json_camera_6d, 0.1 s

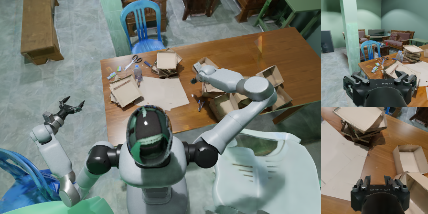R 248 -197 1338, -7 -2 100, 84 -54 5, 40. L -525 -56 1142, 30 -68 67, 95 27 -14, 102. Camera 1254, 0 -46 -89
{"right": {"position": [0.248, -0.197, 1.338], "rotation": [-0.534, -0.844, -0.055, 0.843, -0.536, 0.047], "gripper": 0.040}, "left": {"position": [-0.525, -0.056, 1.142], "rotation": [0.085, -0.677, -0.731, 0.952, 0.273, -0.142], "gripper": 0.102}}

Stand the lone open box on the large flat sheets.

{"right": {"position": [0.263, -0.250, 1.370], "rotation": [-0.585, -0.811, 0.026, 0.811, -0.584, 0.030], "gripper": 0.040}, "left": {"position": [-0.525, -0.056, 1.142], "rotation": [0.085, -0.677, -0.731, 0.952, 0.273, -0.142], "gripper": 0.102}}
